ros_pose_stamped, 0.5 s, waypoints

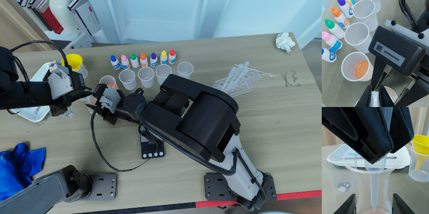R 255 217 55, 31 95 -6, 95 -32 0, 37. L 253 205 129, 37 -62 -69, -92 -33 -20, 8. Camera 55 -6 553, 34 1 -94, 0 -100 -1
right_pose: {position: {x: 0.2549, y: 0.2169, z: 0.0553}, orientation: {x: -0.592, y: -0.426, z: -0.554, w: 0.401}}
right_gripper: {position: 0.0367}
left_pose: {position: {x: 0.2528, y: 0.2052, z: 0.1292}, orientation: {x: 0.730, y: -0.558, z: 0.367, w: 0.146}}
left_gripper: {position: 0.0080}

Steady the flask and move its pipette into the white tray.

right_gripper: {position: 0.0264}
left_pose: {position: {x: 0.2459, y: 0.2060, z: 0.1825}, orientation: {x: 0.732, y: -0.506, z: 0.377, w: 0.255}}
left_gripper: {position: 0.0002}
